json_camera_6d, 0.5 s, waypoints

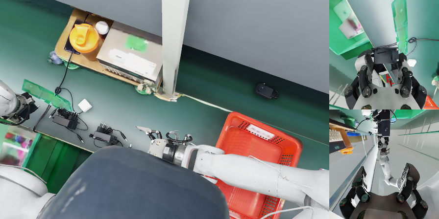R -104 107 797, -94 -22 25, -27 95 -18, 100. L -499 -7 897, -19 8 98, 67 -72 18, 65. Camera 1002, 0 -18 -98
{"right": {"position": [-0.104, 0.107, 0.797], "rotation": [0.200, 0.240, 0.950, -0.268, 0.946, -0.183], "gripper": 0.100}, "left": {"position": [-0.499, -0.007, 0.897], "rotation": [-0.723, -0.687, -0.081, 0.666, -0.723, 0.185], "gripper": 0.065}}

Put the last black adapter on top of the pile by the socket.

{"right": {"position": [-0.103, 0.106, 0.797], "rotation": [0.200, 0.238, 0.951, -0.269, 0.946, -0.180], "gripper": 0.100}, "left": {"position": [-0.445, 0.004, 0.879], "rotation": [-0.282, -0.849, 0.446, 0.959, -0.269, 0.094], "gripper": 0.024}}
